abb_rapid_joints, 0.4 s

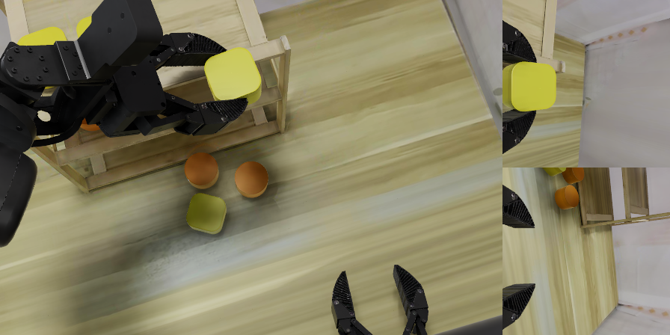R joints 35 -27 54 -94 -11 -30 -66, 140 -141 104, 84 -21 -50, -25 -97 0, 67. L joints -39 38 -47 -117 21 48 -52, 399 -35 324, -1 -78 -63, -100 0 1, 54. Camera 160 28 979, 20 -8 -98, -37 -93 0
T_ROB_R: MoveAbsJ [34.8,-26.8,53.8,-94.5,-11.3,-29.9,-65.6], vmax, fine, tool0;
T_ROB_R: g_MoveTo 67.4;
T_ROB_L: MoveAbsJ [-38.7,37.8,-46.7,-116.8,21.1,47.7,-51.8], vmax, fine, tool0;
T_ROB_L: g_MoveTo 53.7;

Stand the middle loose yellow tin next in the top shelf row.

T_ROB_R: g_MoveTo 67.6;
T_ROB_L: MoveAbsJ [-45.9,36.7,-48.2,-100.6,18.6,35.7,-61.9], vmax, fine, tool0;
T_ROB_L: g_MoveTo 12.3;
